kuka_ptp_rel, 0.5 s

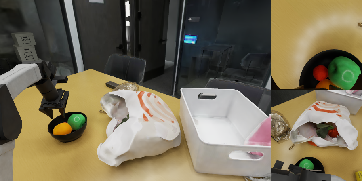R joints 41 119 118 -68 2 6, 335 284 101, 30 20 -93, 57 -82 0, 52. Camera 72 -319 510, 74 49 -46, 54 -84 -2

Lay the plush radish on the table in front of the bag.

PTP_REL {A1 -8.88, A2 -7.43, A3 -9.11, A4 2.89, A5 -3.94, A6 -10.79}
GRIP(52.6)
